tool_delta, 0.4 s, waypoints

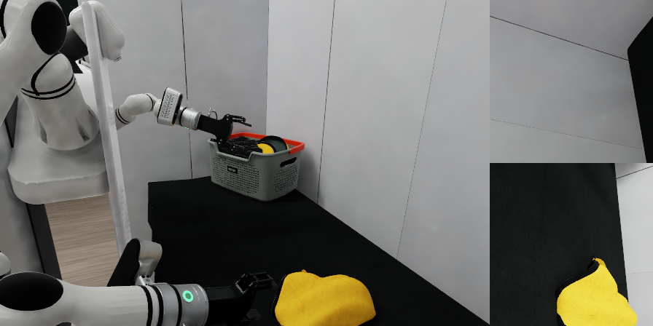R 27 349 367, 66 46 59, 46 -87 18, 56. L -4 156 754, 92 24 -30, -30 94 -18, 61. Camera 460, 0 30 95, 100 0 0

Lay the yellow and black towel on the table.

R502505491500500500501 L500500500500500500501
